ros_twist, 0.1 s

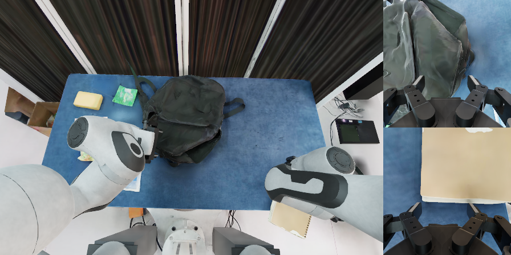R 306 -362 27, 0 2 -100, -93 37 1, 81. L 402 111 123, 21 -38 -90, -95 14 -28, 76. Camera 189 -3 834, 36 -1 -93, 3 -100 2

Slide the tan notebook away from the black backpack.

right_twist: {linear: {x: -0.013, y: -0.077, z: 0.049}, angular: {x: 0.39, y: 0.05, z: -0.51}}
right_gripper: {position: 0.050}
left_twist: {linear: {x: 0.023, y: -0.038, z: -0.095}, angular: {x: -0.05, y: -0.02, z: -0.01}}
left_gripper: {position: 0.071}
